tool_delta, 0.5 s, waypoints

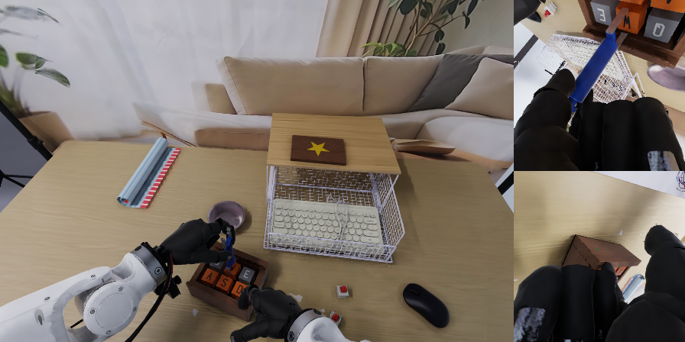R -28 623 174, -87 48 -12, -11 -42 -90, 57, tips -15 -110 213, 0 -179 209, -20 -127 106, -7 -125 94, 13 -116 90. L -61 547 305, 92 39 -9, 9 2 100, 17, tips -12 140 204, 4 160 197, -19 130 106, -5 129 94, 12 123 88. Camera 719, 0 72 70, 100 1 0

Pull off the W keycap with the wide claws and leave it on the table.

R505498502500500500502i500500500r500500500 L525502510500500500483t500500500i500500500
